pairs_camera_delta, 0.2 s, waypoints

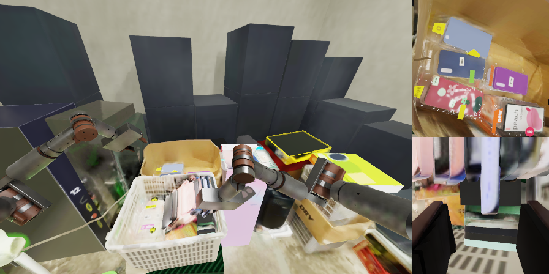R 16 288 562, -29 66 70, 96 16 25, 31. L -354 41 734, 27 36 89, 83 -55 -2, 72. Base. Camera 1416, 0 -87 -49

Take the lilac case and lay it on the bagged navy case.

R: position x=-2 y=+5 z=+6 rotation rx=-0.5 ry=-0.4 rz=-0.2 grip=-1 | L: rotation rx=+0.0 ry=+0.0 rz=+0.0 | base forward=+0 left=+0 turn_left=+0.0
